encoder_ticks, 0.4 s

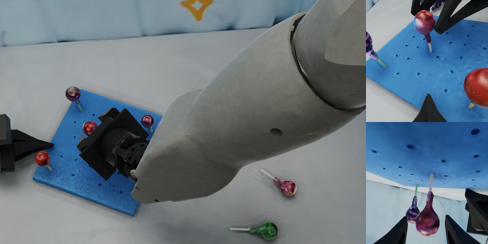R joints 50 -188 -38 114 34 -24 27, 506 198 75, 62 49 -61, -68 72 -12, 42. L joints 3 55 -6 -100 28 3 74, 506 294 27, 14 -89 -43, -99 -9 -14, 0. Camera 159 73 770, 45 -4 -89, -9 -100 0
2620,-96,1613,3344,2433,1772,2350,42,2084,2672,1977,914,2365,2080,2885,0

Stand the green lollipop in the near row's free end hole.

2607,-73,1630,3380,2477,1733,2318,42,2088,2676,1972,916,2362,2089,2889,0
